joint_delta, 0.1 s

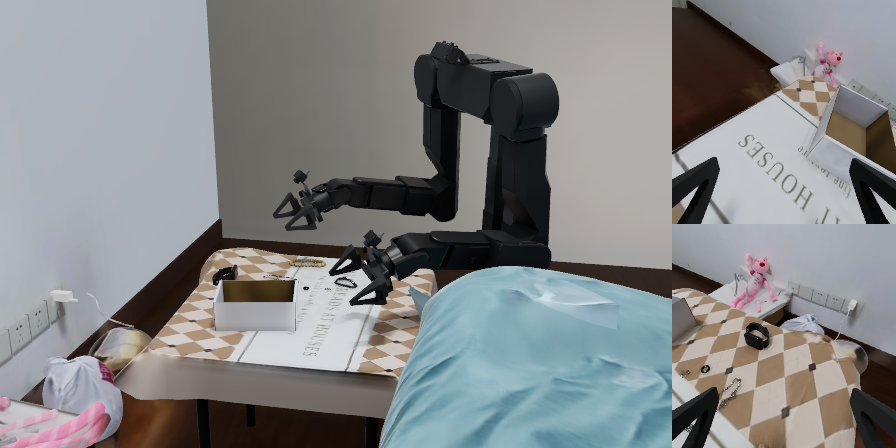R joints 4 5 0 -105 -5 1 32, 444 -216 121, 93 4 -36, 4 -100 0, 99. L joints -4 1 7 106 16 2 -33, 439 238 124, 94 1 -35, 11 -95 28, 99. Camera 977 1693 832, -32 -88 -34, -94 34 0

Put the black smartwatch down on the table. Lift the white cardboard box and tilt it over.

R491502502511497506502484 L508505494499488508485460
